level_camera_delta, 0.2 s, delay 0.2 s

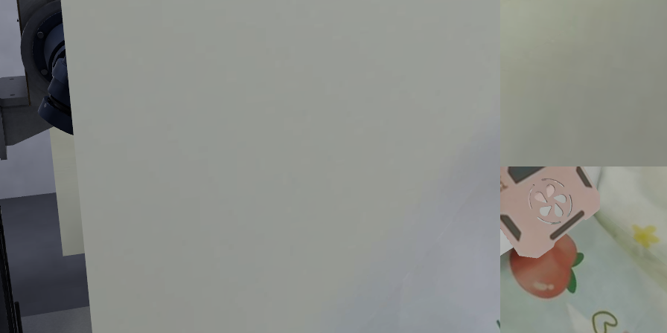R 35 558 1737, 32 48 82, -40 -72 57, 92. L -279 571 1909, -3 52 85, -97 20 -15, 92. Camera 742, 0 37 93, 100 0 0

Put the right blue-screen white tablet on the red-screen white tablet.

done
